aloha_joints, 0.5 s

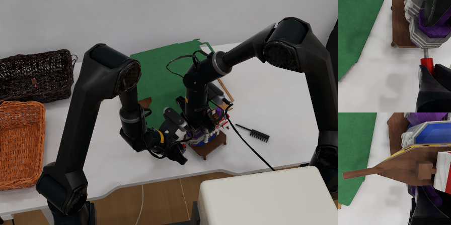R joints 49 118 -66 -4 41 112, 235 -41 117, 0 0 -100, -88 -48 0, 17. L joints -49 124 -33 12 -37 -2, 208 8 67, 29 -55 -79, -87 -49 2, 16. Camera -399 157 989, 63 -12 -77, -19 -98 0
[-0.848, 2.170, -0.575, 0.207, -0.643, -0.032, 0.16, 0.857, 2.062, -1.155, -0.067, 0.708, 1.961, 0.17]

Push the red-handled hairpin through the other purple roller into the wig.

[-0.763, 2.325, -0.409, 0.247, -1.106, 0.080, 0.28, 0.859, 2.052, -1.157, -0.072, 0.708, 1.966, 0.00]
